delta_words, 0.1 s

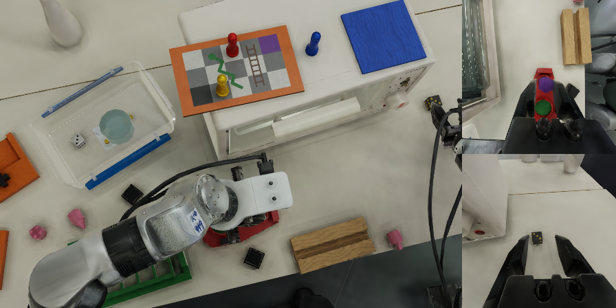R 347 781 286, -13 51 85, 99 2 13, 38. L 43 756 118, 49 87 9, 19 -1 -98, 20. Camera 819, 0 97 26, 100 0 0

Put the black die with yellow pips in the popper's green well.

R right 1 down 2 near 1 tipright 1 open 1 L right 0 tipaway 0 close 20
